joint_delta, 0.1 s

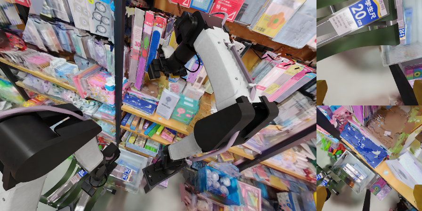R joints -13 77 97 -83 -6 -10, 279 -273 307, 47 1 -88, -1 -100 -1, 94. L joints -61 120 30 1 0 -94, 113 36 -132, 3 -3 -100, 55 -83 4, 94. Camera -73 3 563, 54 -47 -69, -45 -86 23

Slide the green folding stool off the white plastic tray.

L427663506641548356495
